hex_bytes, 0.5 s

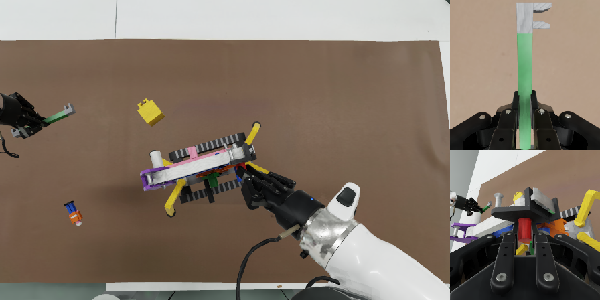R 46 486 10, -62 57 54, 74 65 17, 20. L -552 687 165, 0 100 0, -42 0 91, 14. Camera 748, 0 99 11, 100 0 0

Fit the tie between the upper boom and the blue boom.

7FD8027FE7FA7FE7FBFFF800800800800800800FFF
